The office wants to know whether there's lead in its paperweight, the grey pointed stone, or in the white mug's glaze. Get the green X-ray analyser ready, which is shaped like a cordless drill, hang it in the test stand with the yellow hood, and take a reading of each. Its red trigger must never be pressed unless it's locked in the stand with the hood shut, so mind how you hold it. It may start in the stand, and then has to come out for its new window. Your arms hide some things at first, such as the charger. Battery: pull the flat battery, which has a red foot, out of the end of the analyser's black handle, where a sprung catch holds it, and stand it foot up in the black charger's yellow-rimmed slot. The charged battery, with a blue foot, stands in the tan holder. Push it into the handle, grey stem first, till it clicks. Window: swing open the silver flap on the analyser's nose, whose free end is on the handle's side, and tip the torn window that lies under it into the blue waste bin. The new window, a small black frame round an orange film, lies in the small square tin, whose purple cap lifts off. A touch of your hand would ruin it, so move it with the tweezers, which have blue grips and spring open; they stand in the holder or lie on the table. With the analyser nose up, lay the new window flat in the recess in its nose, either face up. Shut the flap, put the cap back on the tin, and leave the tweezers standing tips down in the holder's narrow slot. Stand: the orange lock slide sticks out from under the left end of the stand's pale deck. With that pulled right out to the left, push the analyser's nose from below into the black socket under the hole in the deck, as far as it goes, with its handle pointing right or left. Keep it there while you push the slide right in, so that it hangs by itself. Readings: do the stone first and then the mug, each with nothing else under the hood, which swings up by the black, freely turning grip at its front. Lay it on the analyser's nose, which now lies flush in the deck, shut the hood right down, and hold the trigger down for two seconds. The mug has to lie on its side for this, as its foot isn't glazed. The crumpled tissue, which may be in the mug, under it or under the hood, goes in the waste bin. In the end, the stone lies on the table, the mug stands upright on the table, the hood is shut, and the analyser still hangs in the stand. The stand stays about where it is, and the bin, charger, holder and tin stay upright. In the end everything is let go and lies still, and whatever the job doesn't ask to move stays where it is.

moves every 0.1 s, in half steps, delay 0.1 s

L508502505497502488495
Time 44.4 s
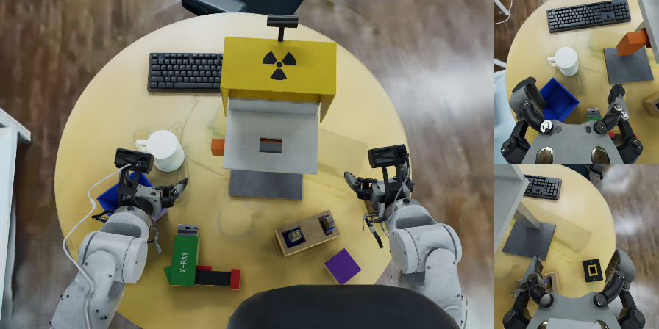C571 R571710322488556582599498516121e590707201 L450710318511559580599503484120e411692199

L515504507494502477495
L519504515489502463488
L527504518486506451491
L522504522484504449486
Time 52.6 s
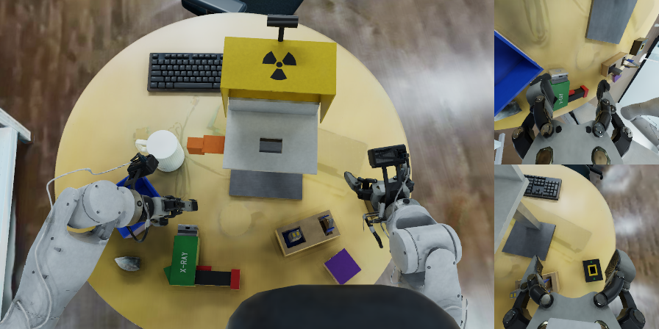C571 R571710322488556582599498516121e590707201 L462731296544589513589455508081e399679219

L504538420490520553505e478454546
L504534422488520551500e486454557
L496532427490520549500
L502520450493516534500
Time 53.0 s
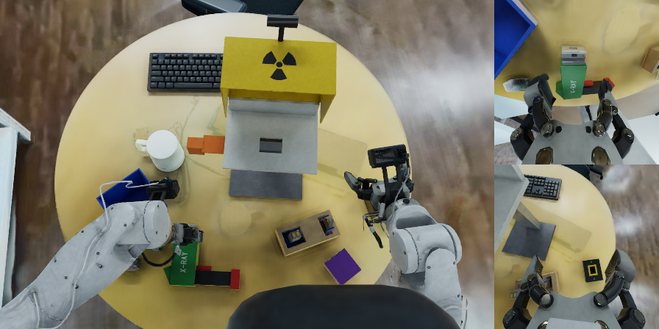C571 R571710322488556582599498516121e590707201 L461739280507600503600493499086e396672227

L505512466494510520500
L503506486497504508500e500480526
L504500494e497486514
hold
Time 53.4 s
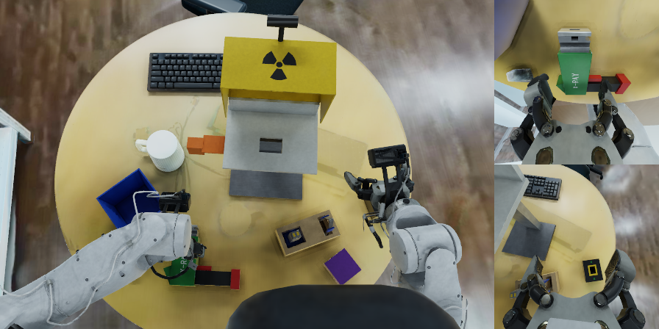C571 R571710322488556582599498516121e590707201 L461741276499600500600501494086e397669232

hold
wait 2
L500516498
L500532498
L500540496
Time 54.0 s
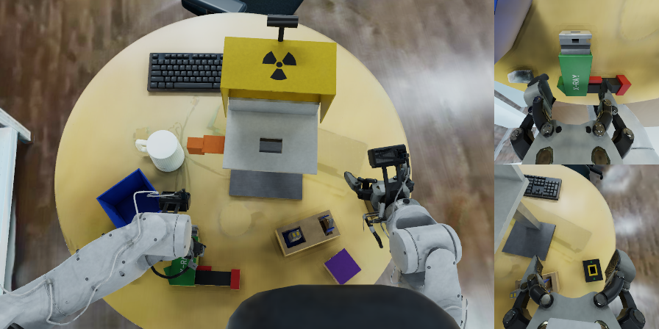C571 R571710322488556582599498516121e590707201 L461743277499600501600501494086e397669233

L500536496e503500508
L500530496e501494510
L496522502
L498516500
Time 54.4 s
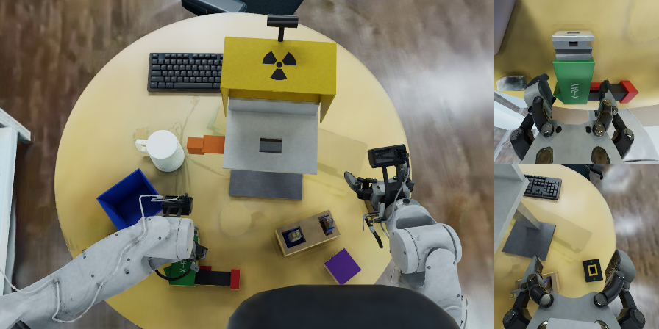C571 R571710322488556582599498516121e590707201 L461749276499600501600501494086e398670233

L500514500
L500516498
L500516498
L502516498e503496508
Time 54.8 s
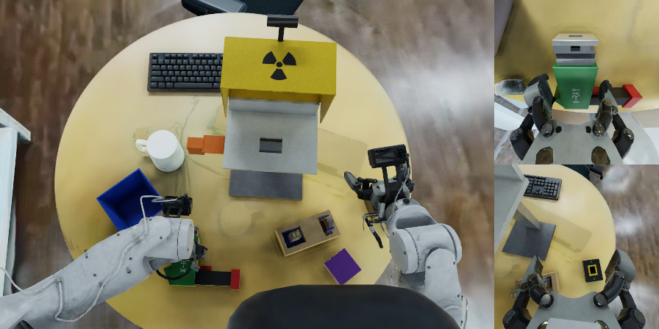C571 R571710322488556582599498516121e590707201 L461752276499600501600501494086e398671233

L502512498e501494510
L498504502500500502460
L498502502500500502460
L498500502500500500460
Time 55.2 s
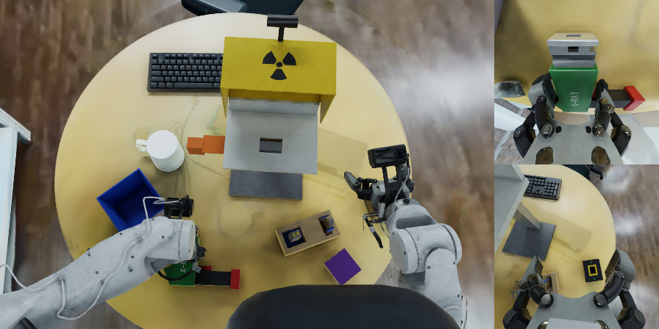C571 R571710322488556582599498516121e590707201 L461753276499600500600501494065e398670234

L500500500500500500466
L500500500500500500465
L500500500500500500465
hold
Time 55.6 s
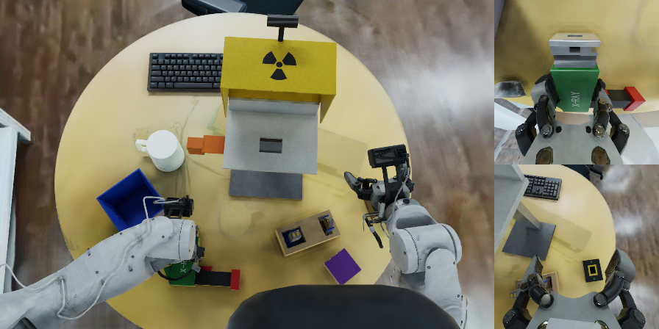C571 R571710322488556582599498516121e590707201 L461753276499600500600501494065e398670234

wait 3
R483500485495492508492 L500480500
R466500469489484515492 L500460502
R448500448482474525481 L509440511504500496490
R431498433480466531485 L517432515509498493490
R429496428477464532478 L546446534522496478490
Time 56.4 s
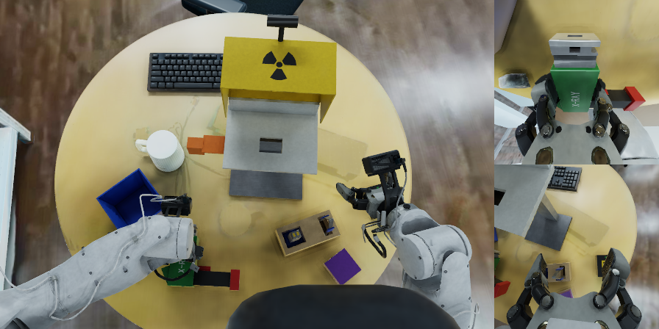C571 R559710312463561570592518534101e591706200 L462744276500600501600500495065e397668233

R429498428477464534485e541488493 L570464550533492464490
R431498431477464534477e553482494 L578468550535490461490
R434504425474462530484 L581466548535490459490
R435502429476466528484 L582462550537490457490
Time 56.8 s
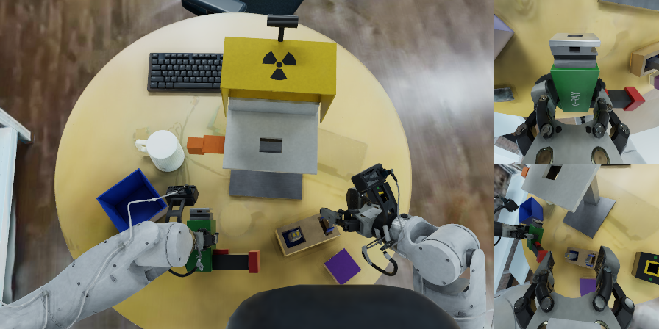C571 R543709296431558543572547551073e597704199 L477737288525593527597474498065e397674225

R439500437480468529491e534486503 L582462550537490457490
R455500456486476521495e546482504 L577464546533490460490
R476508470489486511500 L571466544531490462490
R487504485496494506500 L550476532522494474490
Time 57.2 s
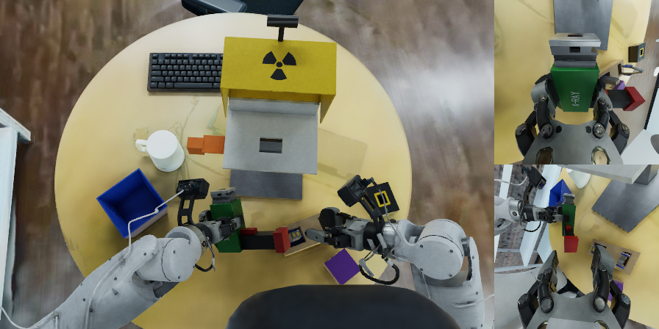C571 R534709286416549524553563556065e603702199 L493730298547572551586449494065e401683216

R496502496e542480503 L531484518513496483490
Re542480505 L513488513509496491490e515516485
R502506494 L503490508e511510491
R498502496 L502492506
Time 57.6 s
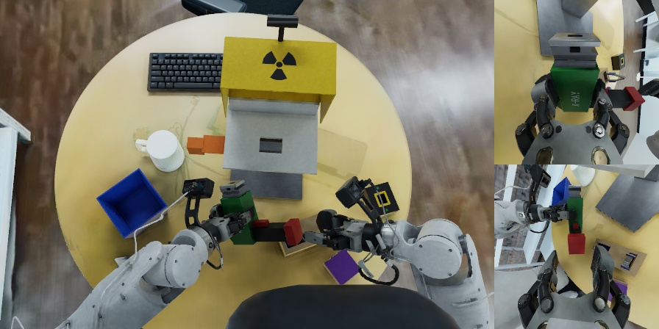C571 R533709286416549524553564557065e607700200 L497729300550566556582443493065e405687212

L504490506
L504490506
L502490506
L502490506
L502490506
L502490506
L502490506
L504492504
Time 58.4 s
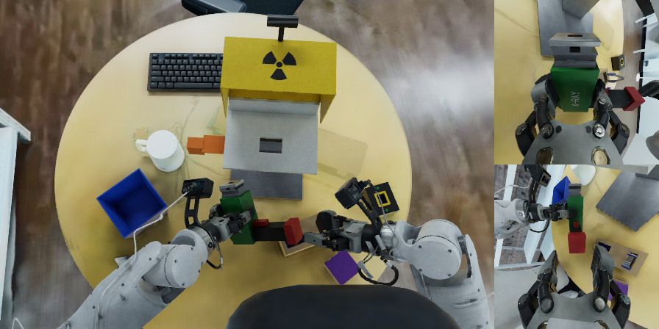C571 R533709285416549523553564556065e607700199 L497729300550566556582443493065e405687212

L504494502
L502496502
L502496502
L502496502
L502496502
L502496502
L502496502
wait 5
R490512501498500502500
R480524502
R470532502500498502500e512494507
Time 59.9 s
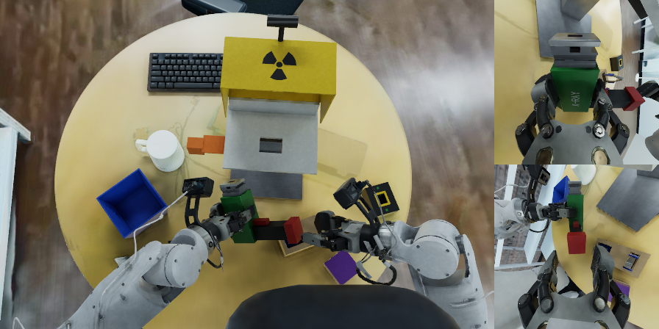C571 R531711285416548523552564556065e607700200 L497728301551565557582443492065e405687212

R462530503e513494511
R472528500
R478518502
R488508503500500500460
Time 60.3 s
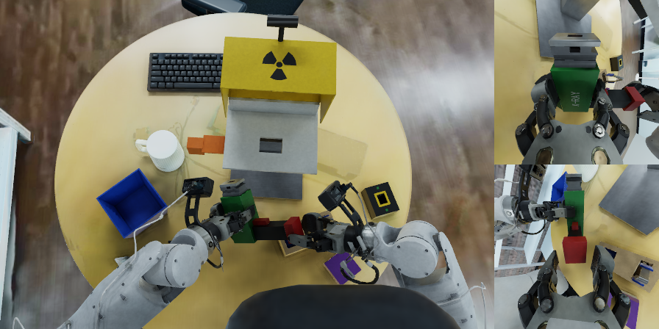C571 R525717286415548522551565556065e607700201 L497728301551565557582443492065e405687212

R496500502500500502460
R500500504500500500464
R502500504500500500473
R502498502500500500473
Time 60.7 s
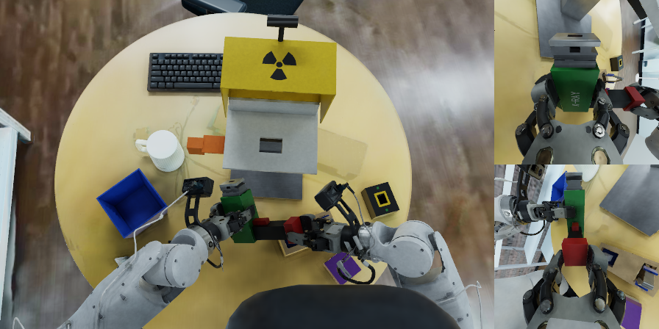C571 R525717286415548522551565556043e607700201 L497728301551565557582443492065e405687212

R500500502500502500473
hold
hold
hold
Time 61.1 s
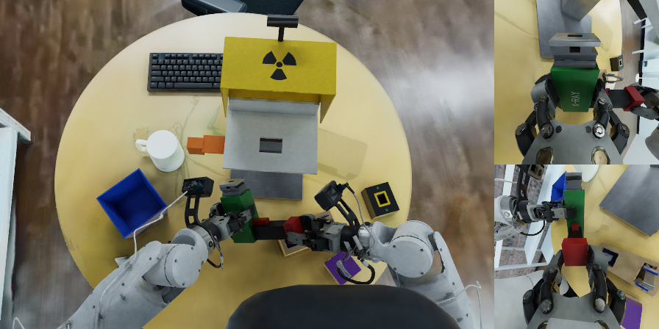C571 R525717286415547522551565556043e607700201 L497728301550565557582443492065e405687212

hold
R516488501
R532478498
R550468498 L496502500
R562462501e550468496 L488510503
R564462503e556460498 L486512505
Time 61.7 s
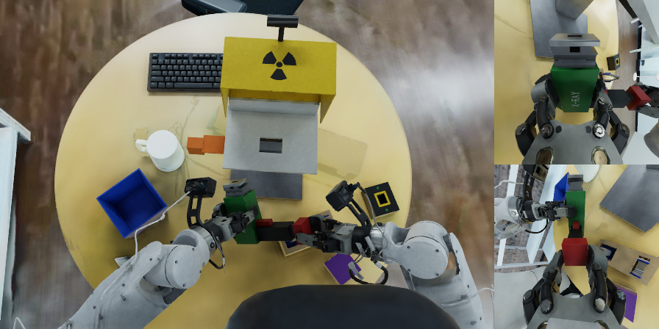C571 R533711285414547522551566556044e612697200 L498727301551564557581442492065e405687212

R560466501500500496490 L496506500
R573482522496504480490 L496504500
R585498541493508463490 L496504500
R596506557492510453490e573426572 L496504500
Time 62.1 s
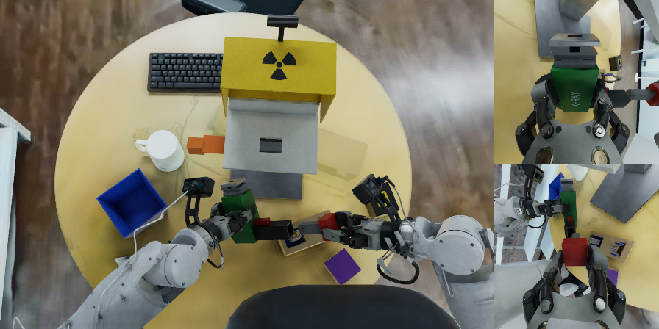C571 R547708288422559522561560552043e622688204 L498728301551564557581443492065e405687212

R599514564488510449490e572412582 L496504500
R602530560488510445490 L496504500
R600540560490512445490 L498504502
R594548555490514447490
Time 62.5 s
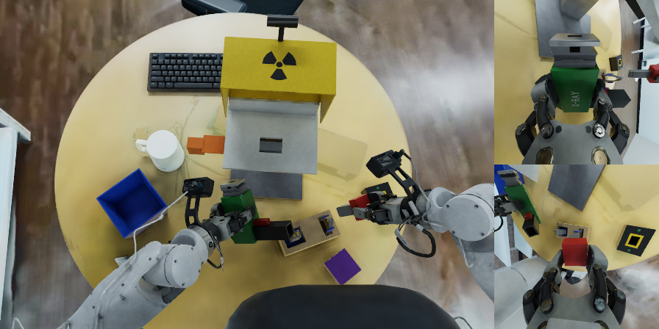C571 R568715300453586521584536540043e631677219 L497728300551565557582443492065e405687212

R590552553490516449490e503464566
R577548544489514455490e499466560
R575542540491512457490
R550528528494508471490
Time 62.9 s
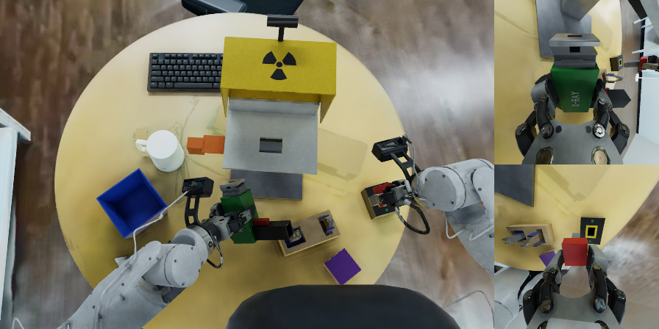C571 R586725309488598518596507529043e630672230 L497728301551565557582443492065e405687212

R527516516497504484490
R513506509499502492490
R504500502e504488506
hold
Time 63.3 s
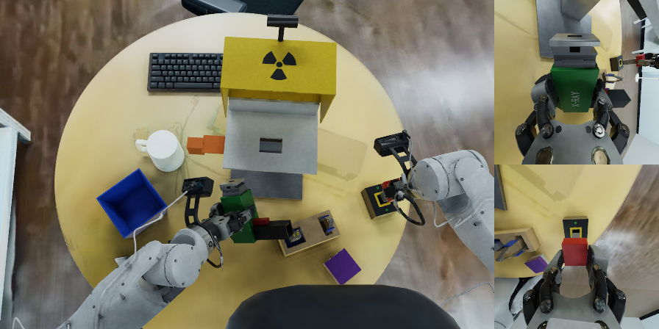C571 R589728311495599516596500527043e630670234 L497728301551565557582443492065e405687212

R504498500
hold
hold
R502516500 L492496493509506511490
R500532500500498502490 L485492489519510519490
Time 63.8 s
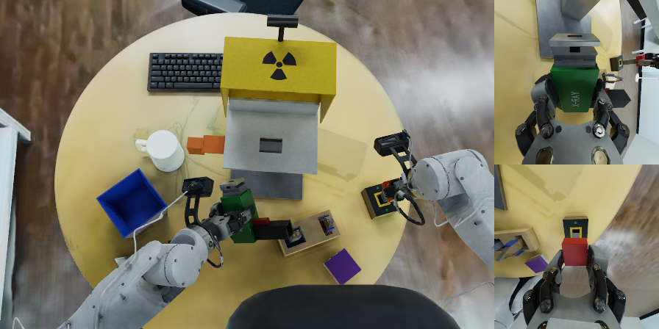C571 R589728312495598517596500527043e630669234 L496728301549565558583446490065e404686212

R500546498 L477484482530514528490
R500552498e504494500 L474480478539518535490
R500546496e506488502 L472480472541520537490
R504536496498500500490 L472482470539520539490
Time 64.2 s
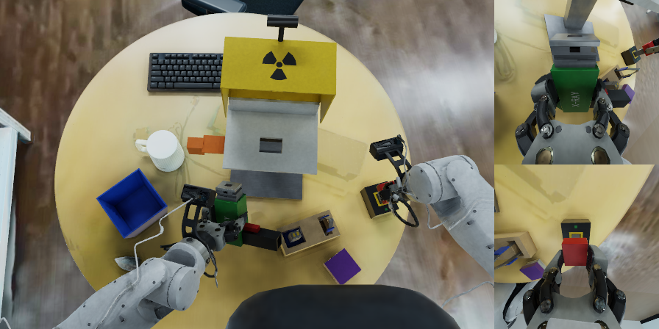C571 R589738312494598517596501528043e630670234 L490725298541559570591473468065e397679211

R502520498500500502521 L470482472539518539490
R500508498500500500521 L470480474541518539490e471464482
R500502498500500500517 L470482472539520539490e473466480
Re508482505 L470486468537518539490
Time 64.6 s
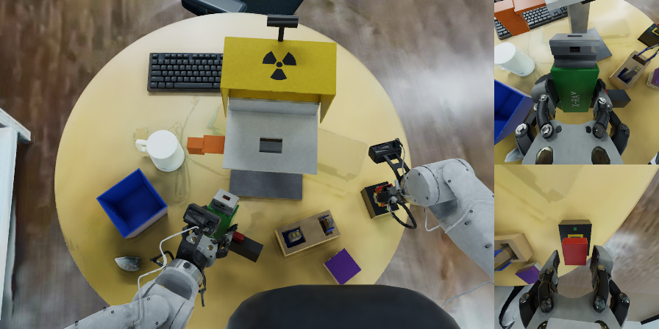C571 R589740312493598517596502528063e630669234 L484720294536546581588513454065e391671209

Re508480507 L468484469539518539490
L468484471537518539490
L466484471537518539490
L468484471539518539490
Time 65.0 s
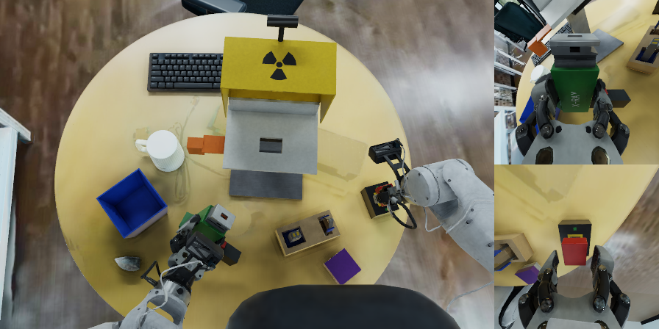C571 R589740312493598517596502528063e631667234 L477715289536531588571552452065e386664206

L466486473539518541490e484466477
L462488473539516541490e486466477
Re506484506 L460488475539516541490
Re506482506 L462486475539518539490
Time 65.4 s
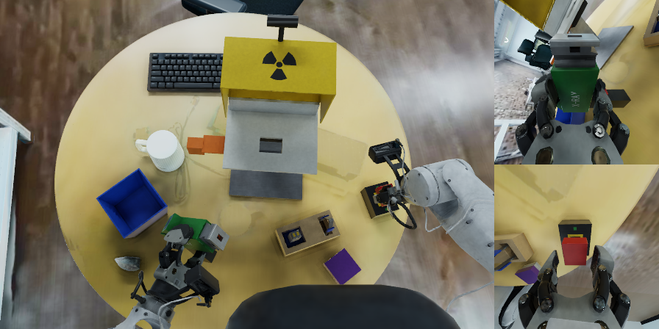C571 R589740311493598517596502528063e631666234 L471710284542515590544583465065e383656203

R504498500 L462486475537518539490
L462486475539518541490
L464486477537516537490
L465488479535516535490
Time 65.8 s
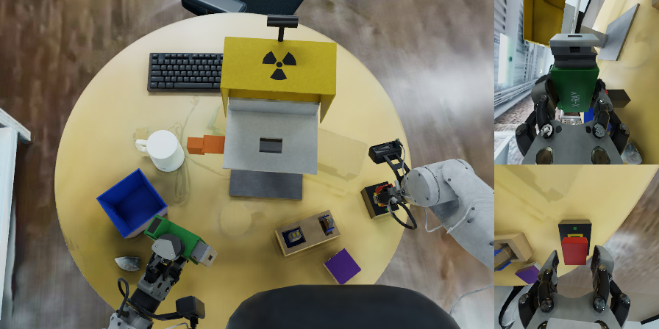C571 R589740312493598517596502528063e632665235 L465706278552503585515598488065e381648202

L473490488526512526490
L478494494515506515490
Re502488506 L488494497508502507490
Re502488506 L494496500
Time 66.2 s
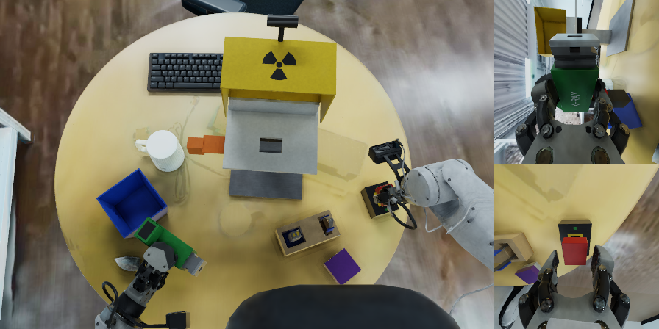C571 R589740311493598517596502528063e632664235 L462705276558499582501600500065e380644202

L498496502
L498496502
L498496502
L498496502
L498496502
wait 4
R500480500
R500460500
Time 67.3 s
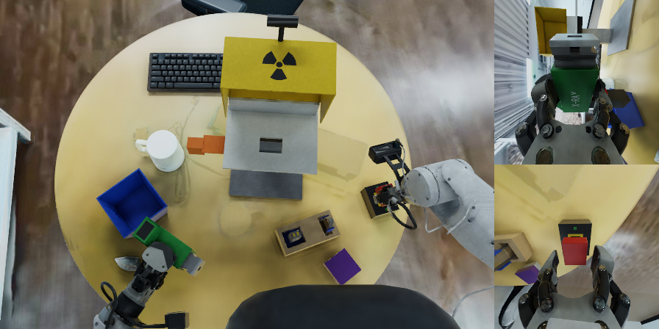C571 R589739311494598516596502528063e632663235 L461705276557499582501600501065e380644202

R482450497500486500500
R467452491502472502500
R447462482504458504500
R438470475504448504500
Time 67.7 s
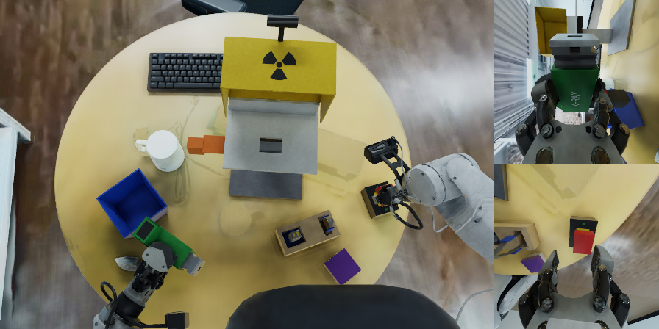C571 R583730309489598516589503545063e633660236 L461705276557499582501600501065e380644202

R430476473502444504494
R428480472502444504494e494488520
R426482472502444504493e492486523
R430482473504442504500
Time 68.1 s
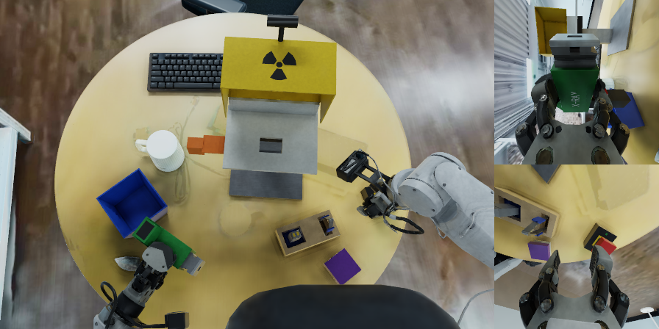C571 R569726303481598510563504578057e632659239 L461705276557499582501600501065e380644202

R428486472504442504495
R428490470504444504500
R426498472504444502500
R426504474504444502500
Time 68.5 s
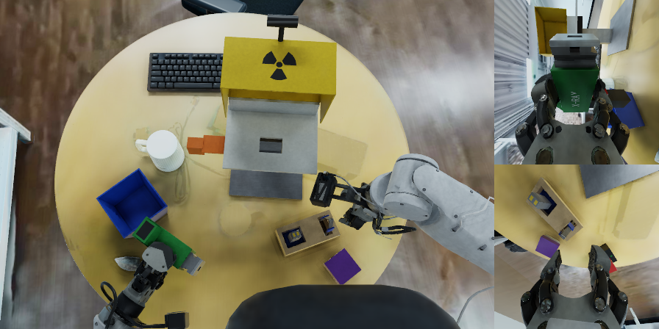C571 R554724297475597503525503597052e628660244 L461705276557499582501600501065e380644202

R424514472504444504495e469498542
R426522472504444504495e465496543
R436528473504446500500
R438532471502450502500
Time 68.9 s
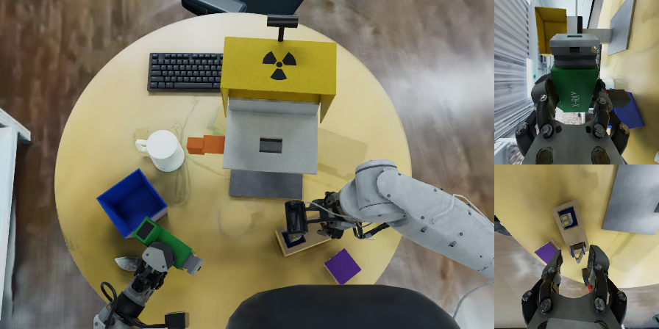C571 R539728291473596495484501599048e622661251 L461705276557499582501600501065e380644202

R456526477500466502500
R471518482500480500500
R488510493500490500500e493488512
R494504496e499484508
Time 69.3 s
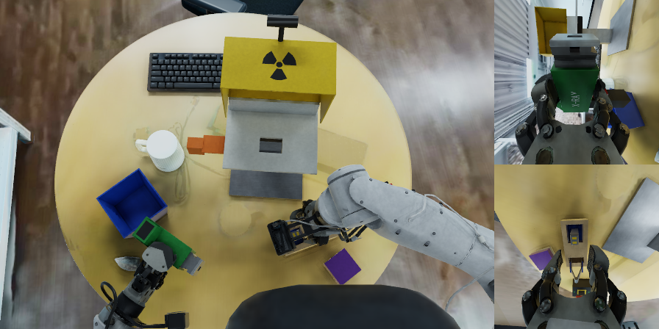C571 R532731287472595489466501594048e617663255 L461705276557499582501600501065e380644202

R504500504
R502500504
hold
hold
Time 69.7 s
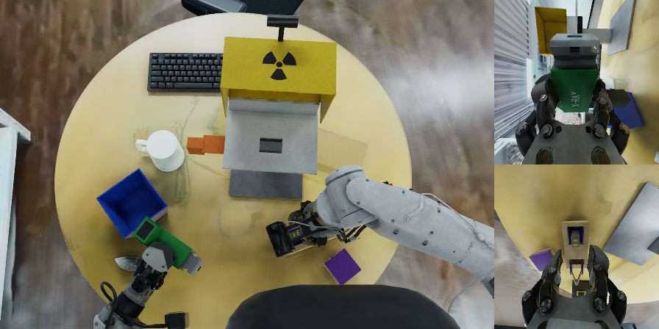C571 R532731288473596490466500594048e617662256 L461705276557499582501600501065e380644202

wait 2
R498514500
R494526498
R491530491
R492526493
R494522496
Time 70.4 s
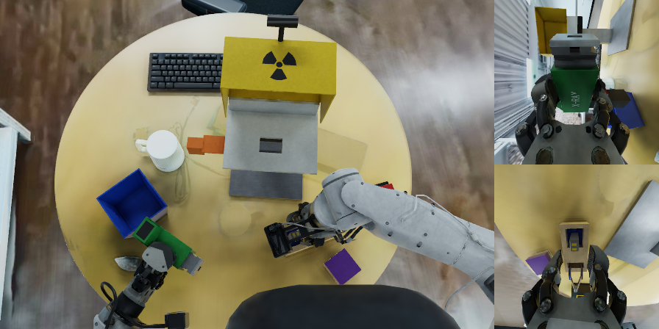C571 R531736288473596490466500594048e616663256 L461705276557499582501600501065e380644202

R494518496e496494506
R494516496e497490508
R498512500
R496512500
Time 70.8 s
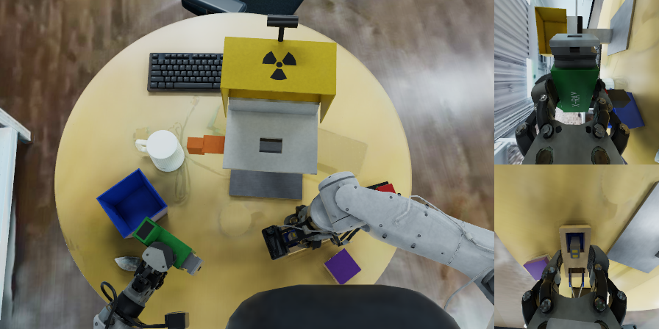C571 R531739287473596490466500594048e615663257 L461705276557499582501600501065e380644202

R494514498
R496512496
R498506498500500500460
R500502500500500500460
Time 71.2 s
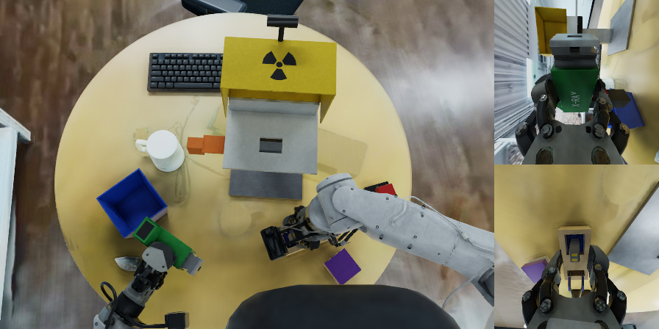C571 R530741287473596490466500594034e614664257 L461705276557499582501600501065e380644202

R500500498500500500466
R498500498500500500482
R498500498500500500482
R500500498500500500482
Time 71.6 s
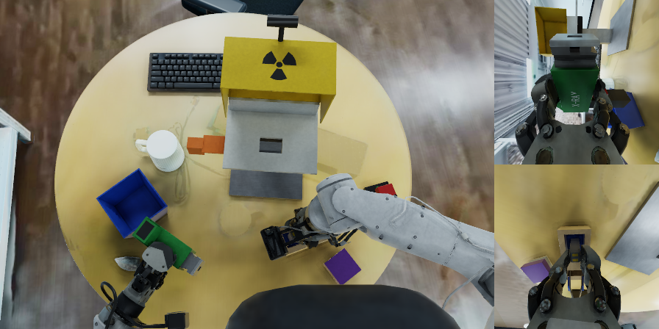C571 R530741287473596490466500594019e614664257 L461705276557499582501600501065e380644202

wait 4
R500486500
R500470500
R498452502
R498442504
R492444505502502502490
